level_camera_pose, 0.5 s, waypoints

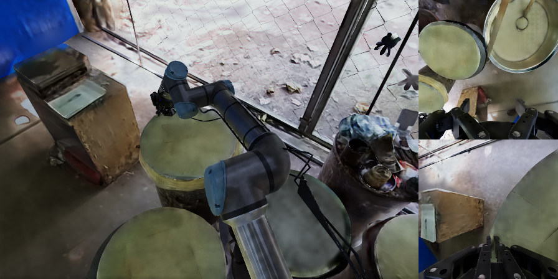R -221 800 859, -36 89 27, 72 45 -53, 9. L -323 469 48, -29 87 40, -82 -1 -57, 88. Camera 895, 0 75 66, 100 0 0
R445700465464589527572545447009 L419617262471587540418499443088

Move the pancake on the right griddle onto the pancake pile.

R444701465464589527571545447000
